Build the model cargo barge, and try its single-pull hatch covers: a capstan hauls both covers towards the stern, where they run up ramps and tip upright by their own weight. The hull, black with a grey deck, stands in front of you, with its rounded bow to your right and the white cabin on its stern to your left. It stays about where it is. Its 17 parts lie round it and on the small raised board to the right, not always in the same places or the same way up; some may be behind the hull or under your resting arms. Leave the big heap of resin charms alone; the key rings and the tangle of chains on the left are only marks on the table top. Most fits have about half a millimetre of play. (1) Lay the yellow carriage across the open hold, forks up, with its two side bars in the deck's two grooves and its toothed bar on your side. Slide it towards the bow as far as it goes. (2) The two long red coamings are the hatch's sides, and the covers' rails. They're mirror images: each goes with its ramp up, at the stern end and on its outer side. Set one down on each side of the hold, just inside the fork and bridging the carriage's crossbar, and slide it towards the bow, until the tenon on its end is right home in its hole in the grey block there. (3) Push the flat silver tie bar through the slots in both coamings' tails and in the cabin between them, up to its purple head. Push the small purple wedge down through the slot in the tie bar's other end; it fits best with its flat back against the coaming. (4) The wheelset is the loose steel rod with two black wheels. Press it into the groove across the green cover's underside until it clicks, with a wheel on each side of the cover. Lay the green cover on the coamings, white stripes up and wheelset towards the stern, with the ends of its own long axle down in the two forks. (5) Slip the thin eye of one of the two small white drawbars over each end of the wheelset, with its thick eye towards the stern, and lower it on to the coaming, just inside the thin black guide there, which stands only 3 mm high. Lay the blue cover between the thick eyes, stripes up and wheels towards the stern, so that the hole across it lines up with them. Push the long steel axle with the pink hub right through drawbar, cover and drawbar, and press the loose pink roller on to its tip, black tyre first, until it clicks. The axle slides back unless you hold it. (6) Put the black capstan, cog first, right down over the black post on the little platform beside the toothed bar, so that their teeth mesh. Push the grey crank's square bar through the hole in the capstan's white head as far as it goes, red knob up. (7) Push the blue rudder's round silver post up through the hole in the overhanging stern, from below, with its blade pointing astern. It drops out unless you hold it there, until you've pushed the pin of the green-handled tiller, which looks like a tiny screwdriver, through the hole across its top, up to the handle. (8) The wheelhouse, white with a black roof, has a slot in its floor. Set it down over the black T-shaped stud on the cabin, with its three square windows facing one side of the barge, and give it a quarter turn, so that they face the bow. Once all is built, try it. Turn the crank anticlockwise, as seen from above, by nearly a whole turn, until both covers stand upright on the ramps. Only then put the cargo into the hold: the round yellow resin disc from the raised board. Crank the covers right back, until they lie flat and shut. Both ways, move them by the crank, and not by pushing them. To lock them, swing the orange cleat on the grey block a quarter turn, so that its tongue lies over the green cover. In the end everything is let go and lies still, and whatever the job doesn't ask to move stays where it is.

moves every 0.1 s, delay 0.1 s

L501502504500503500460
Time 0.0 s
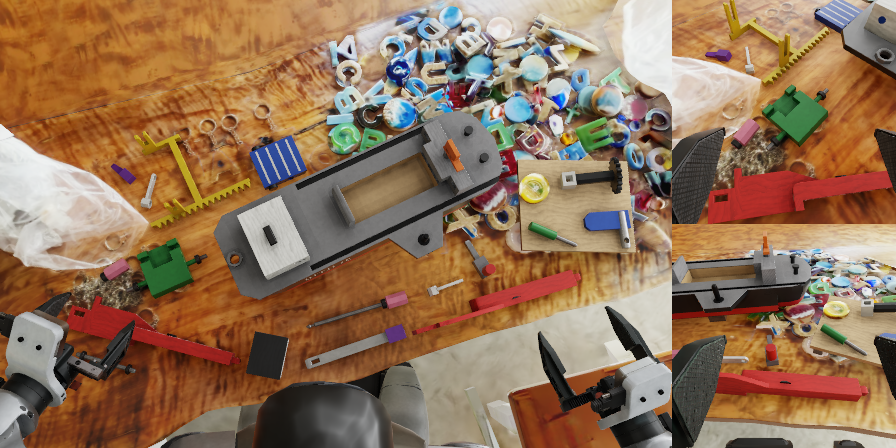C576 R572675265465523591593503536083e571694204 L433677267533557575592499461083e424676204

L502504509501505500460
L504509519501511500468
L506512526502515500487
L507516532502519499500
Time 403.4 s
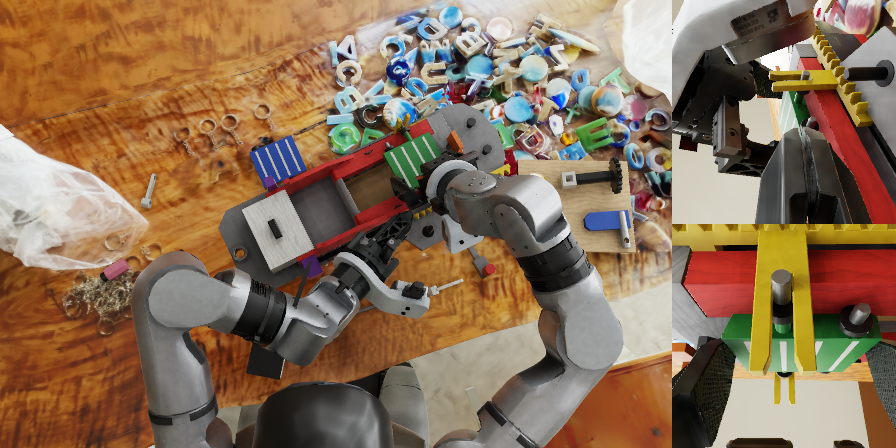C576 R530689315475584549411499455068e565651259 L528681296563526573486596477000e466643268

R501501502
R501501502
hold
R501501502
R501501502
R501501502
hold
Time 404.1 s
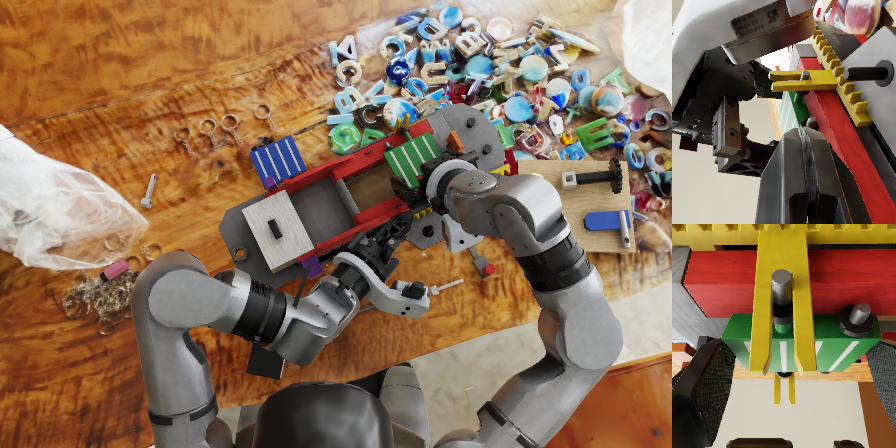C576 R530689316475584549411500455068e565651259 L528681296563526573486596477000e466643268

hold
hold
R500500502
R500500503
R500500502
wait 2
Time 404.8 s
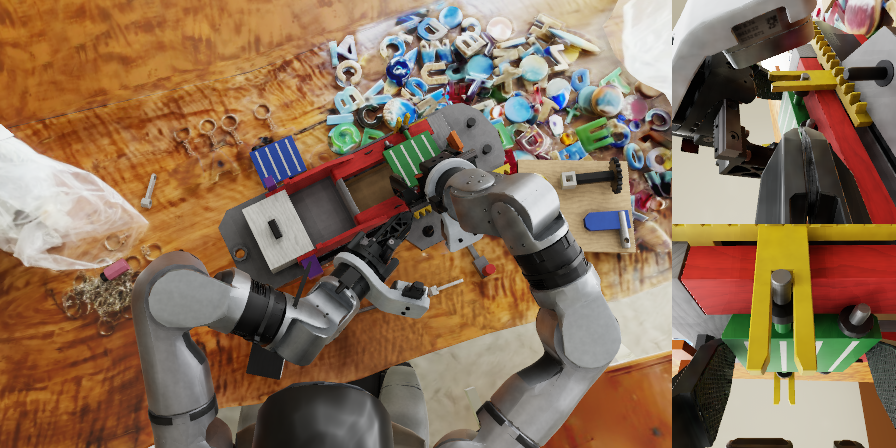C576 R530689316476584549411500455068e564651259 L528681296563526573486596477000e465643268

hold
L496497497
L492494494
L485487488
L481481483500500499500
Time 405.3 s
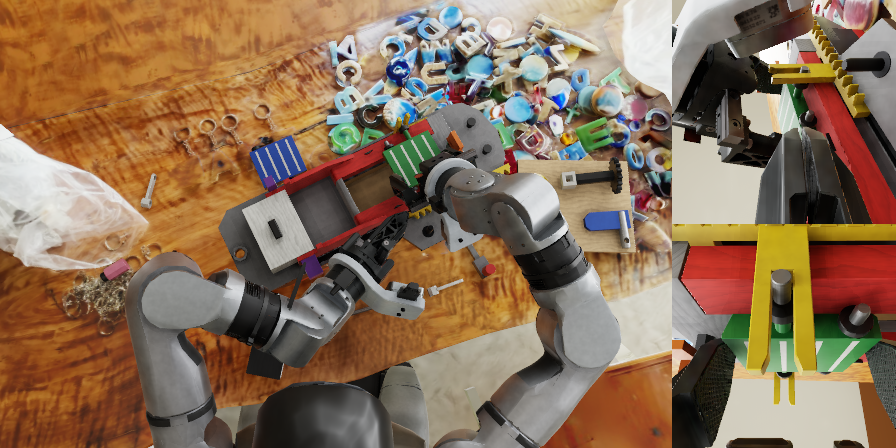C576 R530689316476584549411500455068e564651259 L525679295562526574486596477000e462642267

L478479485496498496540
L478481489493496493540
L479484496489494489531
L481488500487493487511
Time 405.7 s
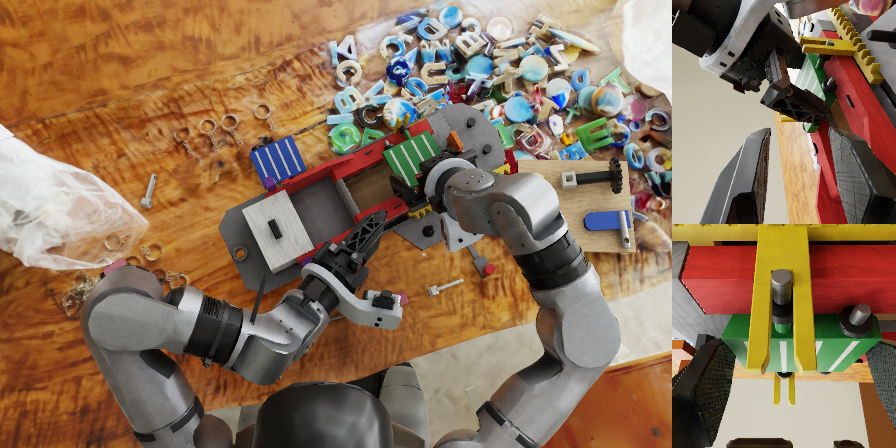C576 R530689316476584549411500455068e564651259 L516672292560526576496596471040e453638262

L480491502486492485500
L480494502485492485500
L477496503484491485500
L477498503484491486500e474514487
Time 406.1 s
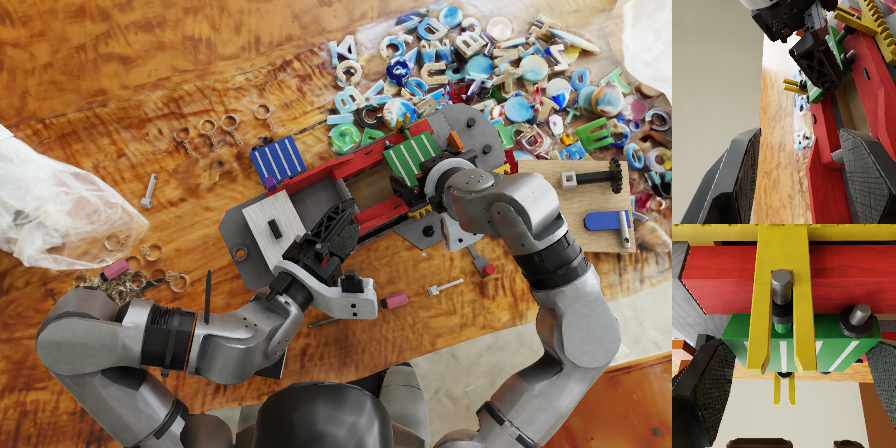C576 R530689316476584549411500455068e564651259 L507668294555528579517588456042e442640256

L476500503484491486500e476515486
L476499502485491486500
L474498503486491486500
L474501502485491486500
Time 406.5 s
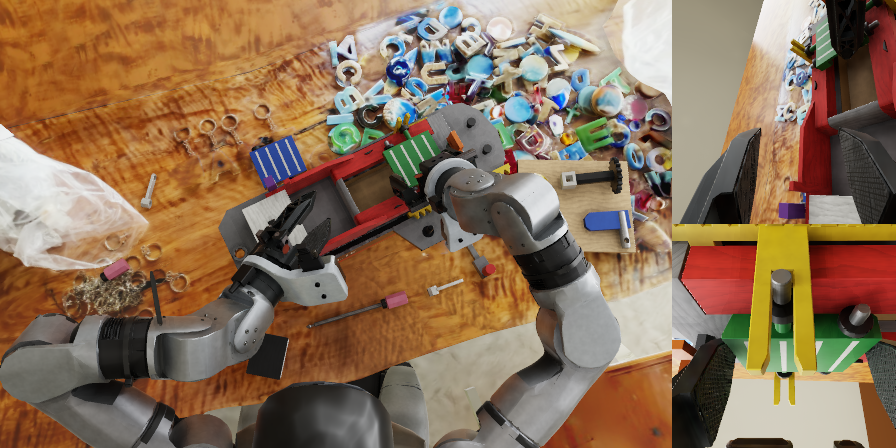C576 R530689316476584549411500455068e564651259 L497668296550533580538575445042e433645250

L473505503485490487500
L471505504485489487500
L469508505484489488500
L467509505484488488500
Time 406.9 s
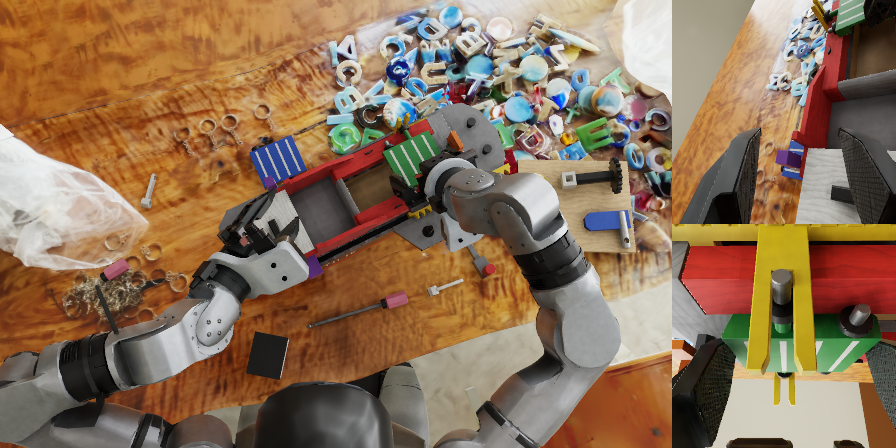C576 R530689316476584549411500455068e564651259 L486670297544540581556558441042e427648241

L465512506484487488500
L463515505484487488500
L476511504489491492500
L476511503490491493500
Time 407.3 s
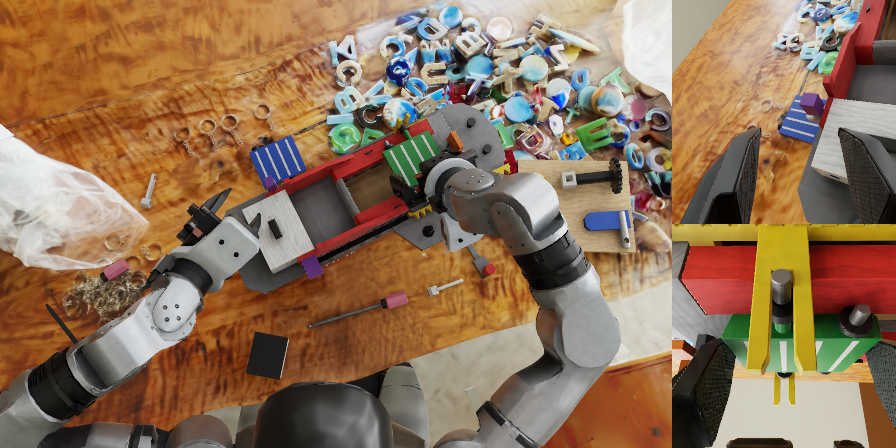C576 R530689316476584549411500455068e564651259 L473673299536547581573540444042e424651233

L472514503489490492500
L474513503490491493500
L473514503491490493500
L470516504491489493500
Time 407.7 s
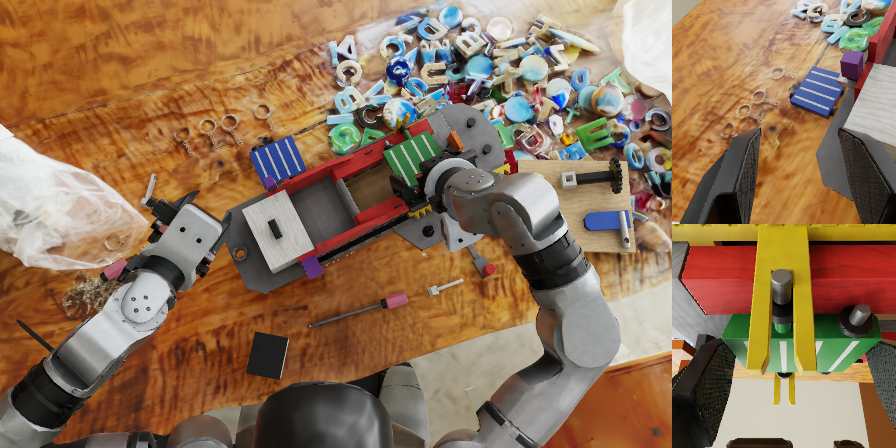C576 R530689316476584549411500455068e564651259 L465677299532553579581529448042e423653229

L471515504492489493500
L470515504492489493500
L469517504492489493500
L468518503492489493500
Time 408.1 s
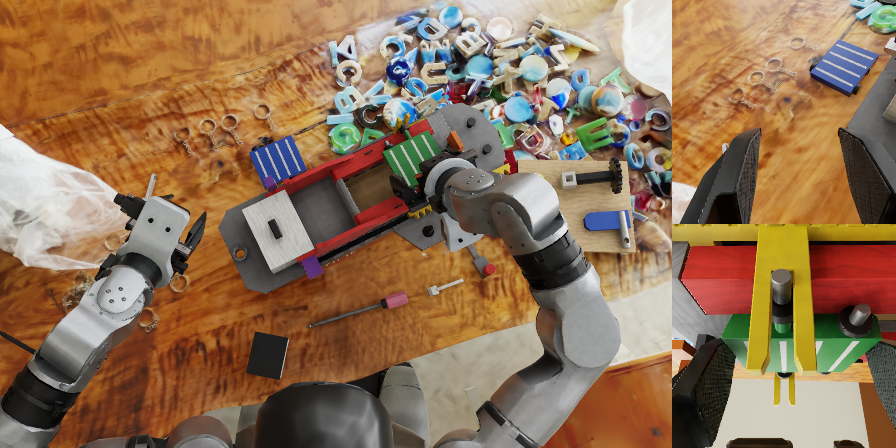C576 R530689316476584549411500455068e564651259 L454683300525559577589517459042e423654226

L468519504493489494500
L467520503494489493500
L467520503494489493500
L477513503496493495500
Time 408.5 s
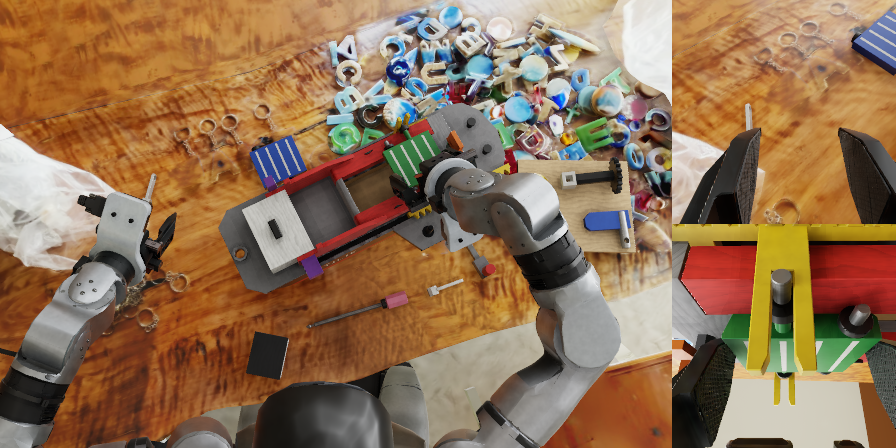C576 R530689316476584549411500455068e564651259 L442690301518563575595508471042e423654224

L483512504497495497500
L486513504498495497500
L487514503498495497500
L490511503498496497500
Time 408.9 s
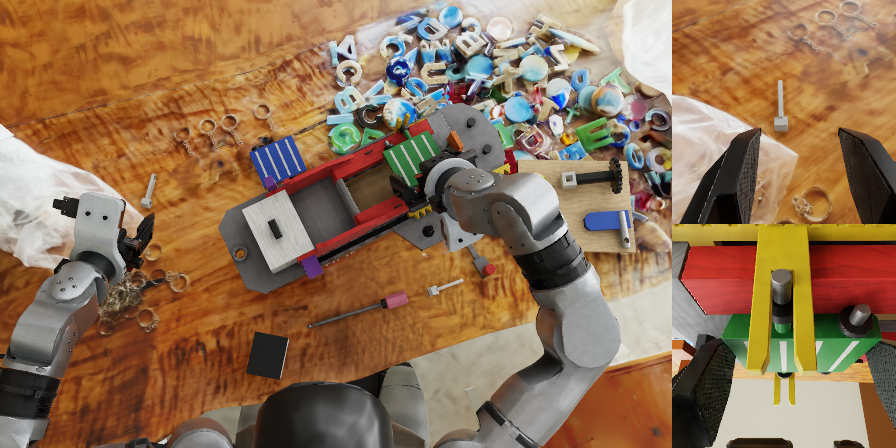C576 R530689316476584549411500455068e564651259 L435694301514565575598504478042e423654224

L492509503499497498500
L494507503
L497506503499499498500
L499505504
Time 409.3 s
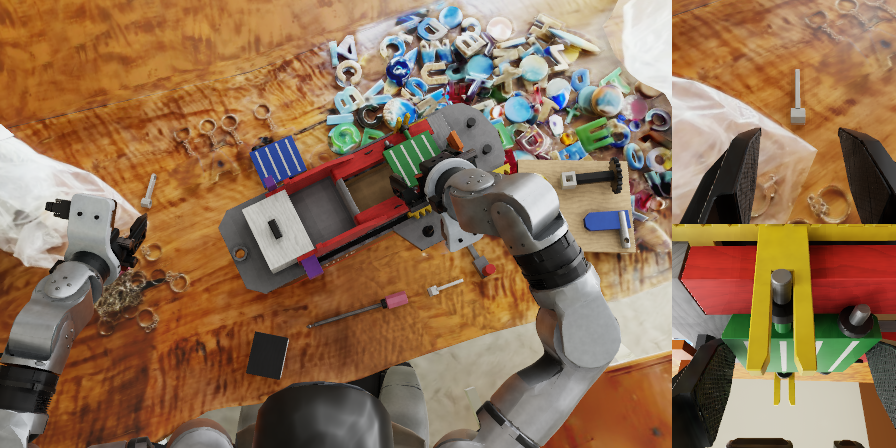C576 R530689316476584549411500455068e564651259 L432697302513566574598502481042e423654225

L500506504
L500506504
L501505503
L501504503
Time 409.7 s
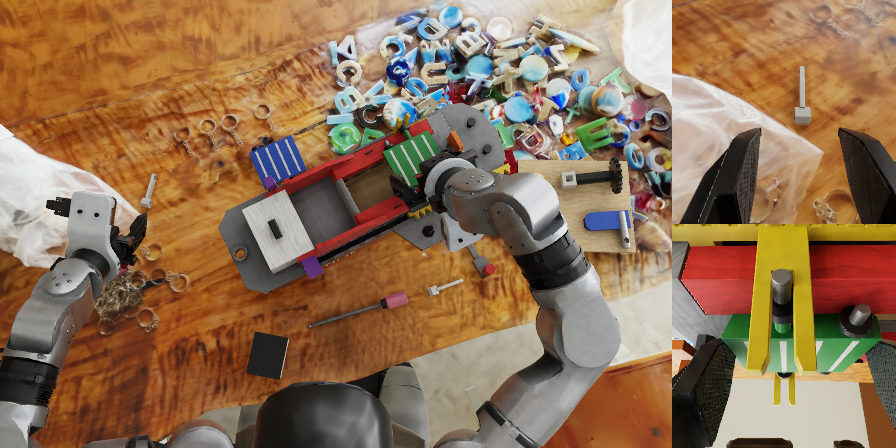C576 R530689316476584549411500455068e564651259 L432699303513567573598502481042e423654227

L502503503
L501501502
L502500501
hold
